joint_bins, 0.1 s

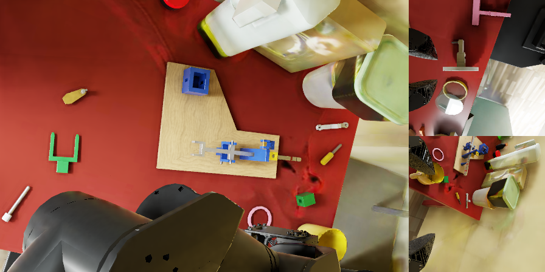R joints 22 -25 -70 -151 5 74 97, 273 -443 312, 75 31 -59, 39 -92 2, 92. L joints -103 15 -118 -119 10 30 -89, 272 76 132, -15 45 -88, -27 84 48, 33. Camera 366 336 868, 12 -35 -93, 28 -89 37

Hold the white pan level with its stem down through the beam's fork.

128 128 128 128 128 128 128 255 127 127 124 128 129 128 132 91
